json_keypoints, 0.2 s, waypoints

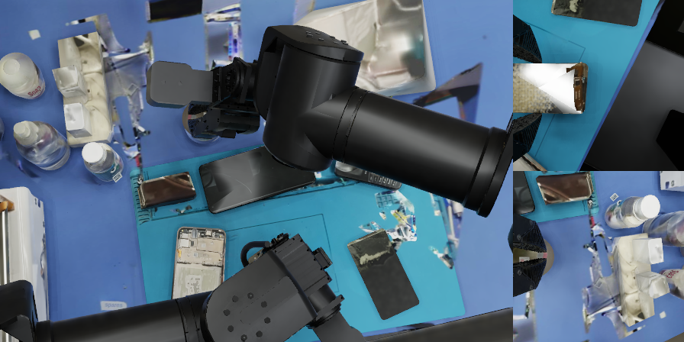R 438 75 69, 18 40 -90, 97 -20 11, 9. L 180 -15 36, 1 0 -100, -42 91 0, 61. Camera 162 34 993, 19 -3 -98, -18 -98 0
{"right": {"points": [416.1, 26.8, 177.0, 424.1, 78.2, 67.9, 452.2, 72.4, 71.1]}, "left": {"points": [179.0, -15.2, 156.3, 162.9, 21.7, 36.2, 196.9, -51.9, 36.4]}}

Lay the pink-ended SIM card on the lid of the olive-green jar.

{"right": {"points": [416.5, 28.3, 169.5, 427.6, 78.8, 60.6, 449.3, 74.4, 63.0]}, "left": {"points": [177.5, -25.6, 130.3, 163.5, 6.7, 10.1, 192.7, -58.7, 10.5]}}
